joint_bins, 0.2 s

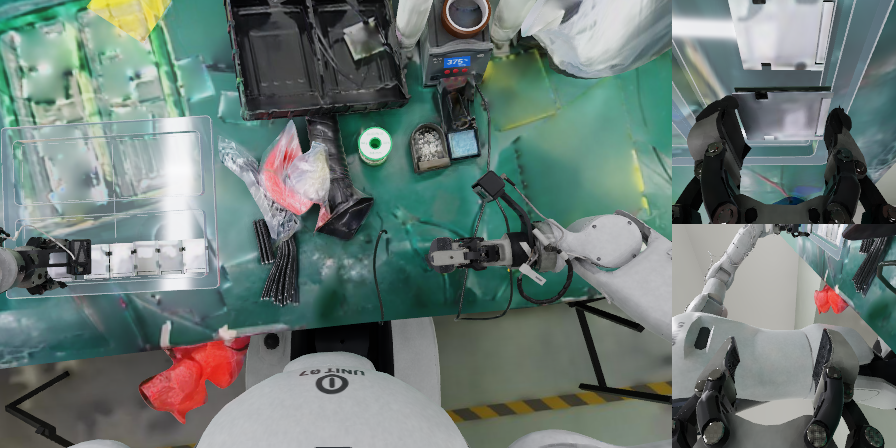R joints 33 -13 -65 -111 69 -34 55, 253 -153 267, -9 99 -14, 2 -14 -99, 74. L joints 41 0 -5 -84 93 -45 8, 231 588 51, -1 -1 -100, -100 -5 1, 73. Camera 287 -13 977, 3 2 -100, -1 -100 -2

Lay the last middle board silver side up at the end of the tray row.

128 128 128 128 128 128 128 159 129 126 129 131 129 130 129 69
